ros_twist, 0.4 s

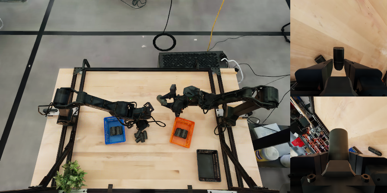R 86 -87 131, 14 90 -41, -60 -25 -76, 38. L 21 14 66, 25 -44 -86, 44 -75 50, 20. Camera -292 8 1031, 41 0 -91, 0 -100 0

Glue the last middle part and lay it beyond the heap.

right_twist: {linear: {x: -0.022, y: -0.022, z: -0.023}, angular: {x: -0.09, y: 0.61, z: -0.39}}
right_gripper: {position: 0.000}
left_twist: {linear: {x: -0.022, y: 0.029, z: -0.010}, angular: {x: 0.24, y: 0.31, z: 0.33}}
left_gripper: {position: 0.000}
